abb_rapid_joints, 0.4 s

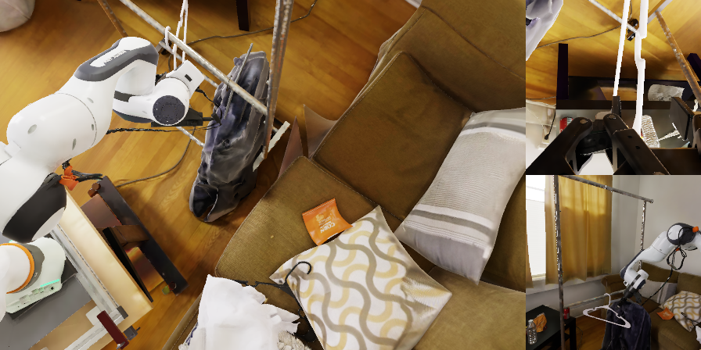R joints -3 38 19 -115 61 163 -98, 613 204 335, 22 51 -83, -79 60 16, 49. Camera 547 -291 1524, 7 9 -99, 79 -62 0
MoveAbsJ [-2.7,38.2,18.8,-115.0,61.5,162.5,-98.2], vmax, fine, tool0;
g_MoveTo 49.2;

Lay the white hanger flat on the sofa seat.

MoveAbsJ [-2.0,42.8,19.9,-111.8,61.6,165.3,-99.5], vmax, fine, tool0;
g_MoveTo 34.8;
